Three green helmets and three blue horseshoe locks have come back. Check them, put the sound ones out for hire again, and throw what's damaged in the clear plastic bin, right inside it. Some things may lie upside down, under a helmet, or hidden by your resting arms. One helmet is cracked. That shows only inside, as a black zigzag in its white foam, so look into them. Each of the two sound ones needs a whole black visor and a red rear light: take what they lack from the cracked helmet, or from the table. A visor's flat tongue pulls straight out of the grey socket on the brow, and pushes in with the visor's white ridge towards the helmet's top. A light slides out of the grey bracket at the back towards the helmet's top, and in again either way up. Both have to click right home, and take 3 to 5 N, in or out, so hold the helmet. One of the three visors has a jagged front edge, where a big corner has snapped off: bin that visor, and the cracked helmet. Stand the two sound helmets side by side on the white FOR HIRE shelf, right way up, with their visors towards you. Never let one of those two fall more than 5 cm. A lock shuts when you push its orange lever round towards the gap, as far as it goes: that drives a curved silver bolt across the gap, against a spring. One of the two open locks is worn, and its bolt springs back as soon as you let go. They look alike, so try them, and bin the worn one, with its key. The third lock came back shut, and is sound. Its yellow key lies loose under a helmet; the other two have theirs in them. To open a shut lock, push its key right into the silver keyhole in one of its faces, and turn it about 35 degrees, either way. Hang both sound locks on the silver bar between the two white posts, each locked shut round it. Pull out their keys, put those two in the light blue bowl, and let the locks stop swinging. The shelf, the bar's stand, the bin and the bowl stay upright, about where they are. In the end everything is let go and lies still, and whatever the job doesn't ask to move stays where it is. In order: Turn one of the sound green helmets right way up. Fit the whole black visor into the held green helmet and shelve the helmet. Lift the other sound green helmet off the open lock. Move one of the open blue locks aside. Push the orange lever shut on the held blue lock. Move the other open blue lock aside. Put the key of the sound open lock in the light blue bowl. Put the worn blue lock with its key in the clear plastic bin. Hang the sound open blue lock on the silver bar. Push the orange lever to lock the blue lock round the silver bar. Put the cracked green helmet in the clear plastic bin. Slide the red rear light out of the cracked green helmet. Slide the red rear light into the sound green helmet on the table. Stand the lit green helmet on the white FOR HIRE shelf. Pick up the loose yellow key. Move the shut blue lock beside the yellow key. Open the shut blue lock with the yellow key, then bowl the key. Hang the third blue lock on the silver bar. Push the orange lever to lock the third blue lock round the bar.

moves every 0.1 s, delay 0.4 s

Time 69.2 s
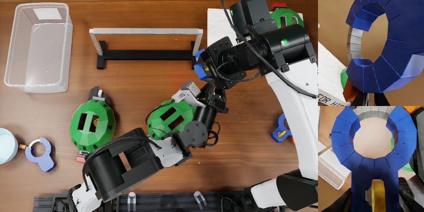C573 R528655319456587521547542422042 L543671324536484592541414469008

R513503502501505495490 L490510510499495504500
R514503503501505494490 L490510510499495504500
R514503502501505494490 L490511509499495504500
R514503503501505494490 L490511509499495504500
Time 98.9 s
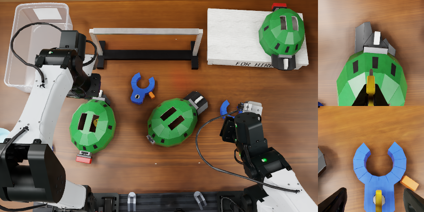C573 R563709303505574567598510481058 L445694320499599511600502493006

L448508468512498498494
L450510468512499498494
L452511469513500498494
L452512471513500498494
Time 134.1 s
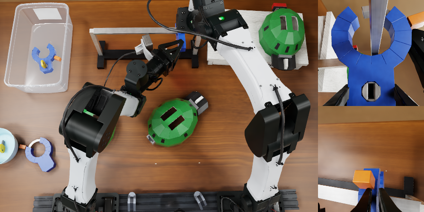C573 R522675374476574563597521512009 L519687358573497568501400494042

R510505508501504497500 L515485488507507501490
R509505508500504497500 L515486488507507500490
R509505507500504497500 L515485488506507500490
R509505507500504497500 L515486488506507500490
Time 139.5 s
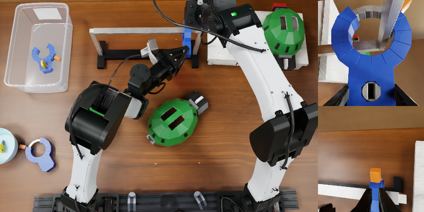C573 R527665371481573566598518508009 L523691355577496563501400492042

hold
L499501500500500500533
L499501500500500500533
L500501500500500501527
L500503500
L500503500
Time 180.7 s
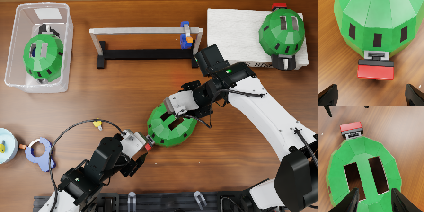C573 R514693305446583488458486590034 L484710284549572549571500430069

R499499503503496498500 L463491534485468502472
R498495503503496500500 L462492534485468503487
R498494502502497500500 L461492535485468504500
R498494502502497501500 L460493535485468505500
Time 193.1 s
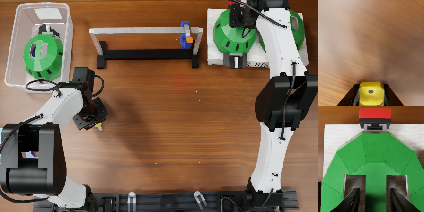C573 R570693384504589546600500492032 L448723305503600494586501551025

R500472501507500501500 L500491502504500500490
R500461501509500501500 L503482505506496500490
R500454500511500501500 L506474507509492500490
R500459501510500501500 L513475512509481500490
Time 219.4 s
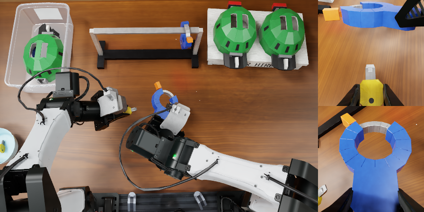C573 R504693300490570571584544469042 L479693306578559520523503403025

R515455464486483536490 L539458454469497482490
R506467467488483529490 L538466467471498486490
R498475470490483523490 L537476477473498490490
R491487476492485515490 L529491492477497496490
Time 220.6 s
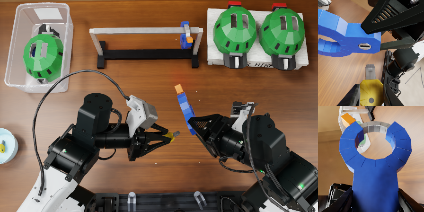C573 R521661286432553550539584464042 L506662281593535507523455414025

R499498499 L502498502
L501498502
hold
hold
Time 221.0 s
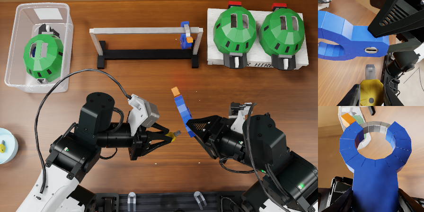C573 R520661285429553547539585464042 L507663282593536506524453415025

hold
hold
hold
hold
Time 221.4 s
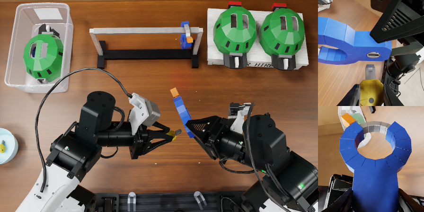C573 R520661284428552546539585464042 L508662282593536507524454415025

hold
L501500500
L502500500501501499490
L505499501502502499490
L507500501502502499490
L508500500502503499490
L507500501503502499490
L505501501
L504501501501501500490
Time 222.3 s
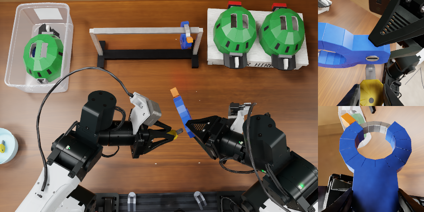C573 R520661284428552546539585464042 L509661283594535506523455413025

L502502500
hold
L501501500
L502500500
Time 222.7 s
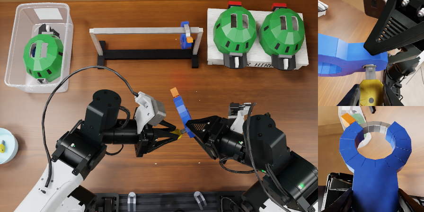C573 R520661284428552546539585464042 L511661283594533505520458412025

R499499499 L504499501499500501490
R499500499 L506498502498500502490
R498500498499498500490 L507497502497501502490
R497501497 L507497501496500502490
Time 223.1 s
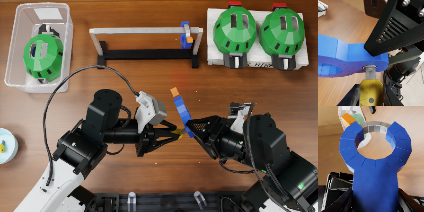C573 R520661285429552546539585464042 L512661283594533505520458411025

R496500494499496501490 L505498500497500502490
R495501493498495501490 L503499500
R495502492498495501490 L502499499
R494502491498494502490 L501499499
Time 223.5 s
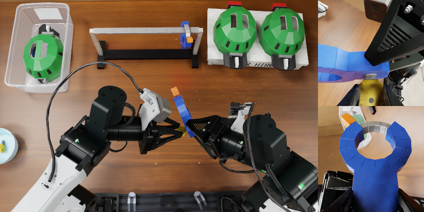C573 R520660285429552547538585464042 L514660284594535505520458411025

R494502491497494502490
R494503491497494501490
R494502492498495501490
R495502493498496501490 L500501499
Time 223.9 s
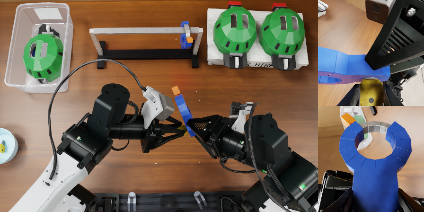C573 R520660285429552548538585464042 L515659285593536504521457412025

R497502496499497500490 L500502499
R499501498500499500490 L500503498
R500501499 L500503498
R501501500500500500490 L499503498
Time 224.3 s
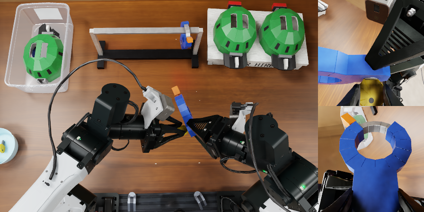C573 R520660285429551548538585464042 L515659285593536504521457412025

L499503498
R499501498 L499503498
R499501499 L499503498
L499503498
L500503498
L500503498
L499503498
L499503498
L500503498
L500503498
L499503499
L499503499
L500503499
L500503499
L500503499
L500503499
L500503499501500501490
L500502500503499502490
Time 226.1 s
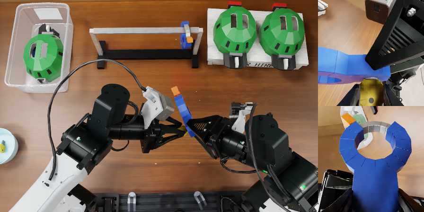C573 R520660285428551547538586465042 L515659285593536504521457412025

L500502500509497504490
L501501500515495506490
L501501500519494508490
L500501501521494509490
L500501501522494509490
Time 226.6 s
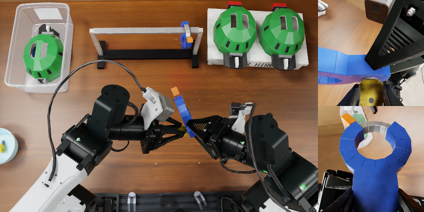C573 R520660284428551547538585464042 L515659284593536505521457412025

L500501501522494509490
L500501501522494509490
L500501501522494509490
L500502501523494509490
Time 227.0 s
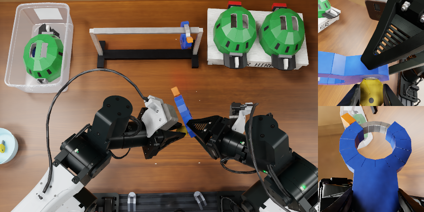C573 R520660284428551547538585465042 L515659284589541518530477407025

L500501501523494509490
L500501502522495509490
L500501502521495509490
L500501502517496508490
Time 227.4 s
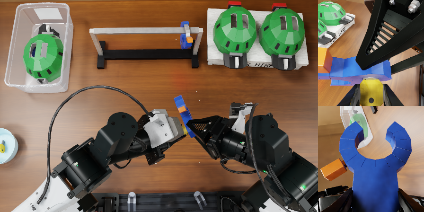C573 R520660284428551547538585464042 L515659283585542532536498407025

L500501502513497507490
L500501502508498505490
L499501501506500504490
L500501501504501503490
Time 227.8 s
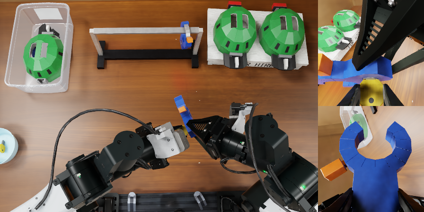C573 R520660284428552547538585464042 L515659283578540548541524412025

L500501501504501502490
L500502501500502501490
L499502501496503500490
L499501501487505496490
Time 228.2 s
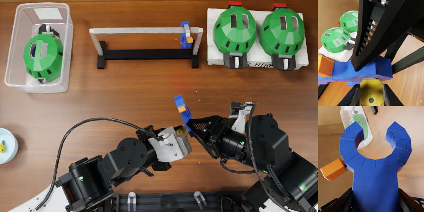C573 R520660285428551547539586466042 L515658283576539552543531415025

L500501499479508493490
L501499499472510490490
L502495498468510488490
R501498499 L503494497466510486490
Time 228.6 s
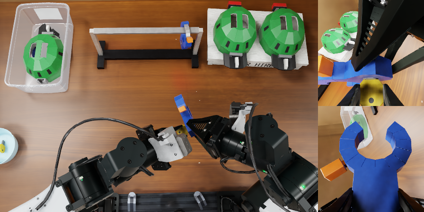C573 R520660285429551547539585466042 L515659283577539551542530414025

R501498499 L503493497465510486490
R501498499 L502494496465510486490
R500498498 L502493496465510487490
R499498498 L502493495471508489490
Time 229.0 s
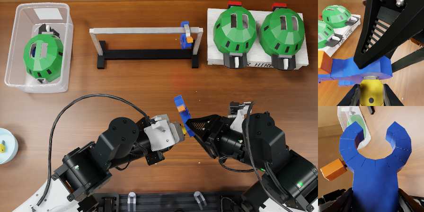C573 R520661285429553546538584462042 L514660284584543535535507407025

R500497499 L501493495476507491490
R500497500 L501494497483504495490
R499496500 L501494499489502497490
R499496500 L501494499493501498490
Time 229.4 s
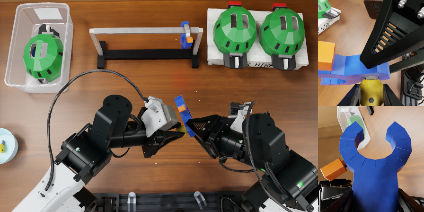C573 R520661285429553547538584462042 L514660285590540516527477407025

R499497501 L500495500494501498490
R499497502 L500495500494500499490
R499498501 L500495500494500499490
R499498501 L500495500495500499490
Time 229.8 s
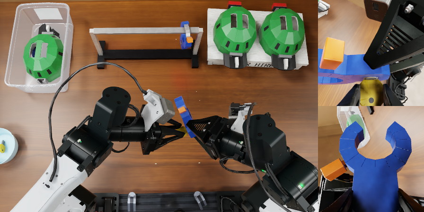C573 R520661285429553546539584463042 L515661284593537506521461410025

R500498502 L500496500497501499490
L501496500
L501497500
L500497500
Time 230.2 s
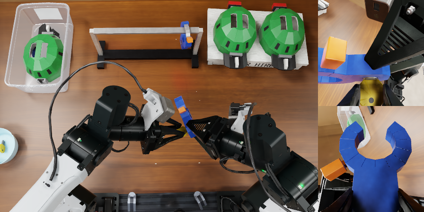C573 R520661285429553546539585463042 L514660284593537505521458412025

L500497499
L500497499
L501498499
L501498499
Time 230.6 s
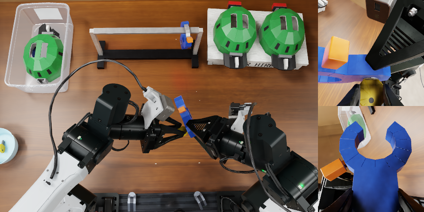C573 R520661285429552547538585464042 L514660285593537504521455413025

L501498499
L500498500
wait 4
L499500499
L497501498
L493502496
L488504495
L483506493
R502502502 L479509492
R502504502 L481511492
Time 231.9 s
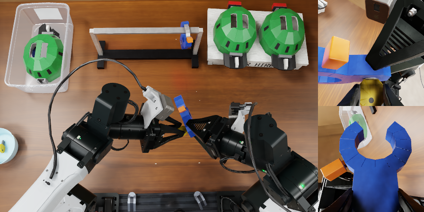C573 R520660285428552547538585464042 L514660285593536503521456413025

R502505502 L484511493
R502507500 L489509499
R502506499 L492509503502497502490
R501506499 L494509505501496503490
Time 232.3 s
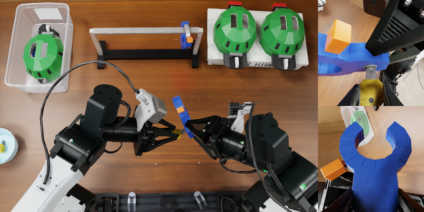C573 R519659284427551545537586465042 L511659283593536502519455413025

R500506498 L494510507501495503490
R500506498 L494509508501494503490
R501506498 L494509508501494503490
R501505499 L495508507501495503490
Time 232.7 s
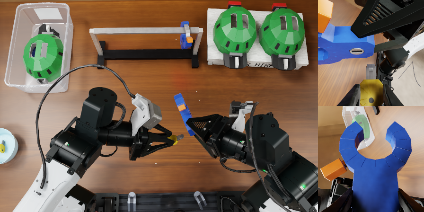C573 R520659285428550548537586465042 L508660279594534497514454412025

R500505499 L497506506502496503490
R499504499 L498504505501497502490
R499504499 L499503503
R500504499 L499502501
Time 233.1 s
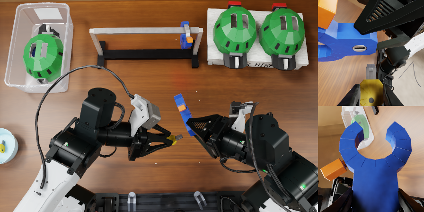C573 R520659285428551547538586465042 L507661279594535499516454413025

R500504499
R500503499
hold
hold
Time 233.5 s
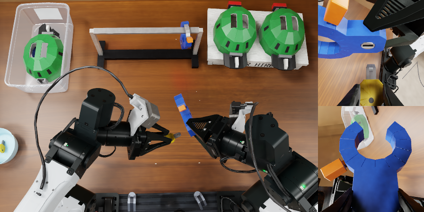C573 R520659285428551547538586465042 L507662281593537502520455413025

hold
L492502500499497501490
L484504501497494503490
R495503506502501501490 L465511500493486507490
R490507512504502502490 L451515501491481510490
R480513524509504504490 L441517502492477512490
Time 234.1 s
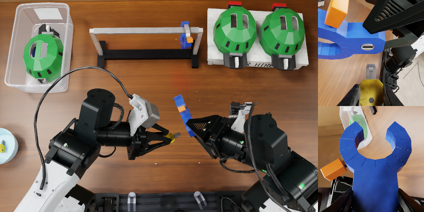C573 R520660285429552547538585464042 L506662281593537503520455413025

R473520533512506504490 L438517504494476514490
R471530539512508504490 L436514506496477515490
R472534541511510503490 L435511508498478516490
R474533540510511504490 L434509509500480518490
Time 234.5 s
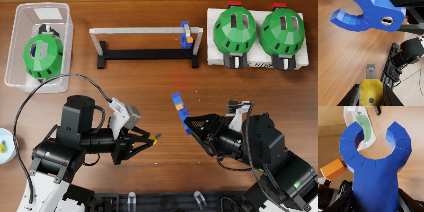C573 R518660287427546550535588469042 L493667280587547514541446427025

R475531538510510504490 L432512508498481519490
R475529538510510505490 L430515505495481520490
R475531537509510505490 L429516503492481520490
R473533538509510506490 L428517500490480519490
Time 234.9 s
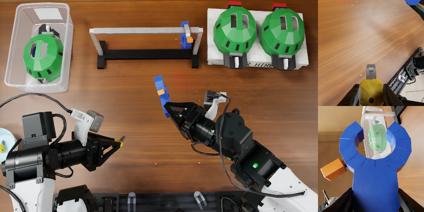C573 R505668301426530560526595483042 L470675279571562532570443456025

R472535540509511506490 L428517499488478519490
R469534544509511507490 L426517499486476518490
R465525549511511510490 L426516499485474517490
R470511549511509510490 L425515498484472516490
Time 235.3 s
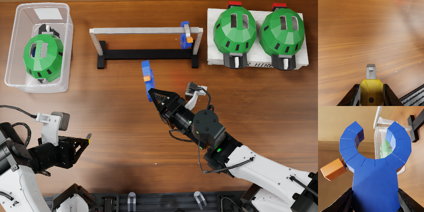C573 R495675314429512569514599496042 L447681281548576543587454484025

R478507546508508507490 L425515496483470515490
R488498535506505505490 L424515495483468514490
R495491527505504504490 L424515495483466514490
R500490518504503502490 L424515494483466514490
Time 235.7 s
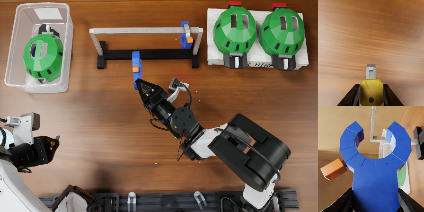C573 R484688328435499576504600505042 L424689282522588541595470513025

R500492512503502502490 L423514494484465515490
R499495507 L424515493484465515490
R498496507 L427515492485466515490
R498496507 L441519492487472512490
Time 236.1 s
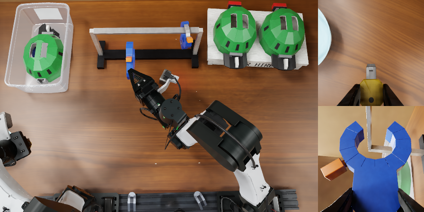C573 R480691337438493578500600509042 L401696282496595530589490544025

R499496507 L455522493490478510490
R500497505 L472526494494485507490
R500497503 L483528496496491505490
R500498502 L494527494496494501490
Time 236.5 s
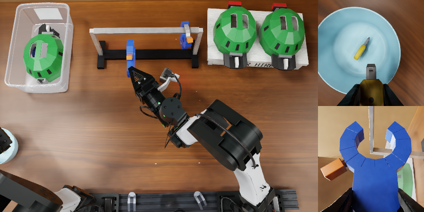C573 R480690337439492579500600510042 L382702282478597514574507566025

R500498501 L501526493496496498490
L500516495497497499490
L500510495497497499490
L499507496498497500490
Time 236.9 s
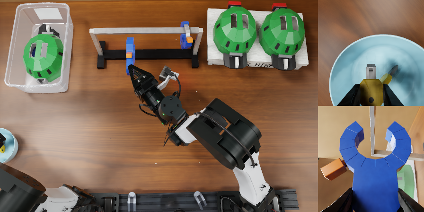C573 R479689339439491579499599511042 L370711282467594504561518577025

L499506496498498500490
L500506496498498499490
L499506496498498499490
L499505497
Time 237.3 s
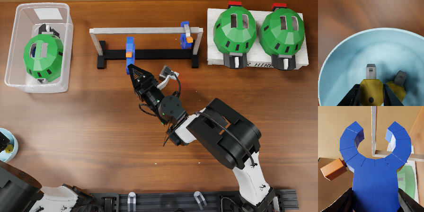C573 R479689339440490579499599511042 L370715281468595503561518577025

L499503499
hold
hold
hold
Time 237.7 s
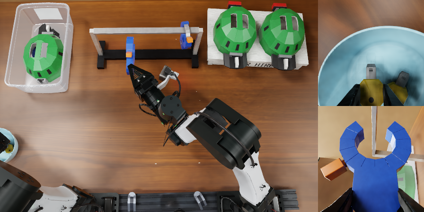C573 R479689339440490579499599511042 L370716280468595501560519578025

hold
R500500501 L500499501500500501515
R500499502 L499499501500500501515
R500499504 L500499501500500500513
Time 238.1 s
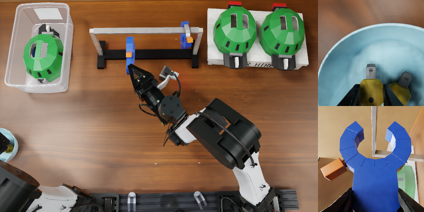C573 R479689339440490579499599511042 L370717280468595500559519578025

R500500506
R500500510
R499501513499499498490
R499501516 L499495502501501501500
R498499516 L498492502501500502500
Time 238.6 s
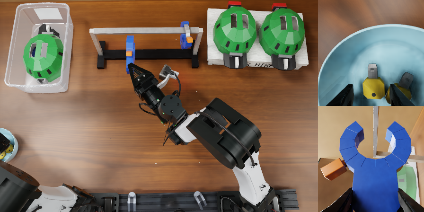C573 R479689340440490579498599512042 L370716280468595500559520578038

R496499516500497499490 L496482503503500505500
R495500515500496499490 L494471504505500508500
R495501515500496499490 L493458506508500512500
R495501514499496499490 L493450506509501514500
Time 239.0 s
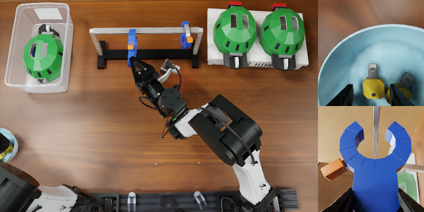C573 R481688346442490581499599512042 L370716280468595500559520578038

R495501510499496499490 L504453510509503512500
R495500506499497500490 L516459515509506509500
R495501501499497500490 L537468525508511504500
R495503499499497499490 L553477531508514499500
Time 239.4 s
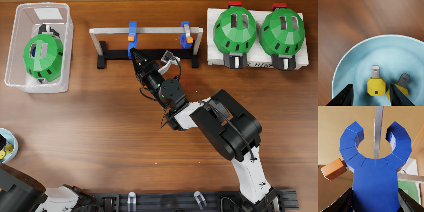C573 R481687353442489581499599512042 L369709281461592504557520580038

R496503498499497499490 L562483535508516497500
R496503498499497499490 L564484536509516496500
R496503498499497499490 L566484536509517495500
R496503499499497499490 L566484536509516494500
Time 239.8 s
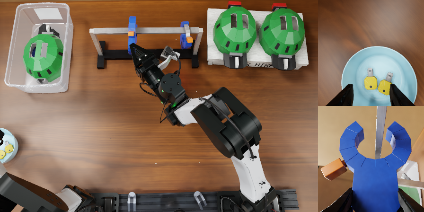C573 R481686355442489581499599513042 L374696286453587515561520577038

R497502499 L565485535509516494500
R498501499 L564483535509515494500
L564480535510515494471
L563476536511515494471
